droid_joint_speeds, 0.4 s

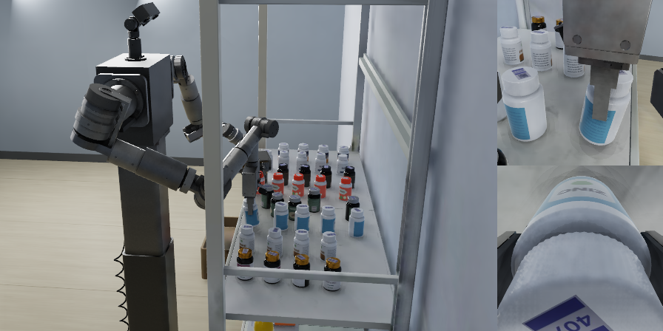R joints 154 -97 -138 -74 47 119 59, 390 -53 79, 0 0 -100, -1 -100 0, 50. L joints -96 -58 148 -120 -63 16 41, 393 62 154, 27 -95 -13, -96 -28 1, 68. Camera 558 -1776 867, -10 93 -34, 99 10 0

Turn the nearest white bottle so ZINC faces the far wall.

[-0.04, 0.00, -0.03, 0.02, -0.02, -0.08, -0.03, 0.17, 0.00, 0.00, 0.00, 0.00, 0.00, 0.00, 0.00, 0.15]
